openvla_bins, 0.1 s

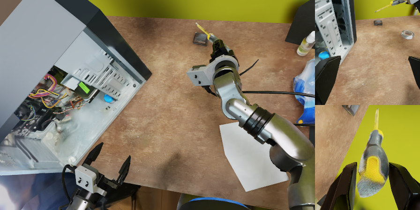R 168 -151 733, 8 -64 76, -53 -67 -51, 34. L -113 124 718, 45 -82 36, 88 35 -33, 82. Camera 866, -24 -20 -95

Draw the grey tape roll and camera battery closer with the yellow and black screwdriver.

131 127 131 128 128 129 0 128 128 128 128 128 128 255
